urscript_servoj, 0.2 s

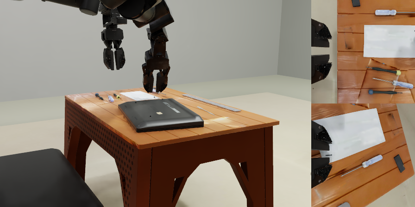R joints -40 -6 60 -71 -6 52 30, 456 92 38, 17 46 -87, 94 -35 0, 14. L joints -26 59 -43 -98 -16 26 -72, 400 345 102, 0 -15 -99, -100 -1 0, 14. Camera -176 -1091 284, 46 86 -22, 88 -48 -1
servoj([-0.6982, -0.0977, 1.0426, -1.2384, -0.1099, 0.9114, 0.5321]) # right
rq_move(212) # right
servoj([-0.4455, 1.0318, -0.7452, -1.7117, -0.2815, 0.4534, -1.2521]) # left
rq_move(211) # left

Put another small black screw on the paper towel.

servoj([-0.7155, -0.1805, 1.0729, -1.4203, -0.1168, 1.0412, 0.5675]) # right
rq_move(211) # right
rq_move(210) # left
